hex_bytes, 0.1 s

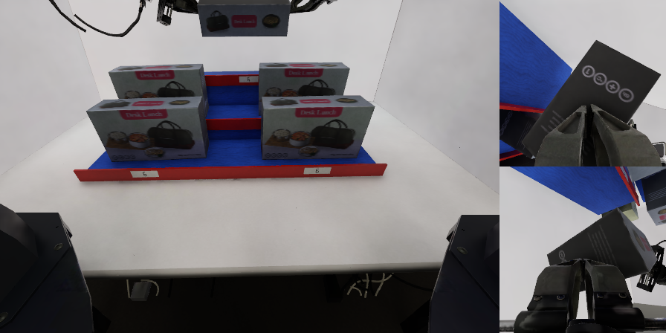R 116 3 735, -76 45 48, -58 -12 -80, 0. L -145 0 736, 72 47 51, 33 -88 33, 0. Camera 317, -1 60 80, 100 1 0

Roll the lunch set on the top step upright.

7FF7F87FF800800A39FFF7F18068038057F35B7FFF
